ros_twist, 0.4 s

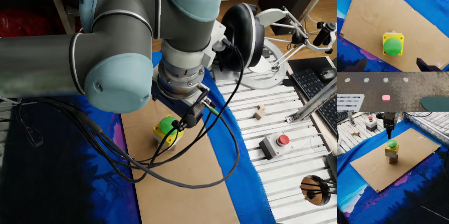R 601 -1 251, 0 0 -100, 58 -82 0, 109. Camera 483 -269 822, 17 42 -89, 97 -23 7

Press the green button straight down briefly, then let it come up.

twist: {linear: {x: 0.001, y: -0.001, z: 0.000}, angular: {x: 0.00, y: 0.00, z: 0.00}}
gripper: {position: 0.111}
